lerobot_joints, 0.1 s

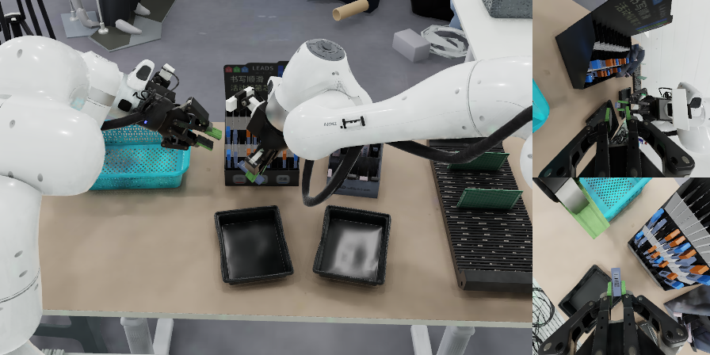R joints 4 30 43 -99 -13 141 -7, 537 102 119, 11 37 -92, 84 -54 -11, 15. L joints -36 13 36 -116 -70 106 37, 580 193 170, 4 -85 -53, -6 -53 85, 27. Camera -405 53 968, 74 2 -68, 3 -100 0
{"right_j1.pos": 3.7, "right_j2.pos": 29.7, "right_j3.pos": 43.3, "right_j4.pos": -98.8, "right_j5.pos": -12.5, "right_j6.pos": 140.6, "right_j7.pos": -6.8, "right_grip.pos": 18, "left_j1.pos": -36.1, "left_j2.pos": 12.8, "left_j3.pos": 36.4, "left_j4.pos": -115.6, "left_j5.pos": -70.1, "left_j6.pos": 106.0, "left_j7.pos": 37.4, "left_grip.pos": 33}

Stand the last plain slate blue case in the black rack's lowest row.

{"right_j1.pos": 0.1, "right_j2.pos": 31.9, "right_j3.pos": 46.6, "right_j4.pos": -97.8, "right_j5.pos": -10.8, "right_j6.pos": 141.4, "right_j7.pos": -14.9, "right_grip.pos": 1, "left_j1.pos": -36.1, "left_j2.pos": 12.8, "left_j3.pos": 36.4, "left_j4.pos": -115.6, "left_j5.pos": -70.1, "left_j6.pos": 106.0, "left_j7.pos": 37.4, "left_grip.pos": 32}
